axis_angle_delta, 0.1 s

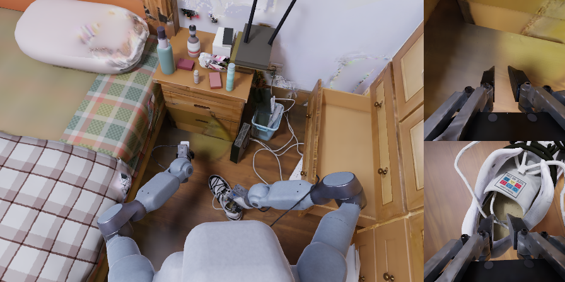R 354 -99 79, 8 29 -95, 85 -52 -9, 20. L 659 133 150, 67 -3 -74, -4 -100 0, 20. Camera 27 38 1448, 47 -3 -88, -5 -100 1

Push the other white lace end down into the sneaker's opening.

right position: 0.0 -0.5 -0.1; rotation: -0.21 -0.16 0.96 9.3; gripper: 2.1
left position: 0.0 0.0 0.0; gripper: 2.0
